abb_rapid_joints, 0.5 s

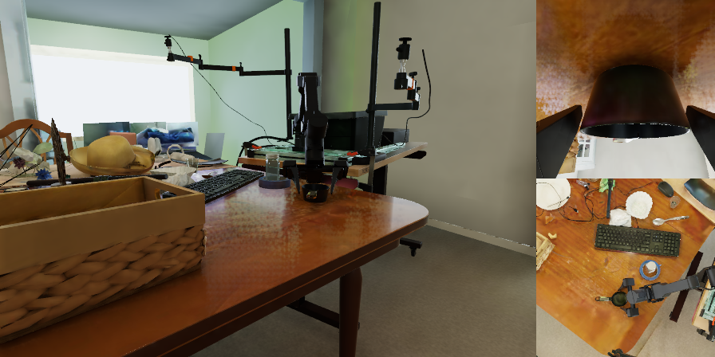R joints 37 141 86 9 3 -176, 475 344 28, 60 38 -71, -53 85 0, 85. Camera 1253 781 229, -78 -60 -19, -61 79 0
MoveAbsJ [36.9,140.8,86.3,9.1,3.2,-176.3], vmax, fine, tool0;
g_MoveTo 85.3;

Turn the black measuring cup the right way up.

MoveAbsJ [36.9,131.3,86.0,0.3,3.2,-176.3], vmax, fine, tool0;
g_MoveTo 85.1;
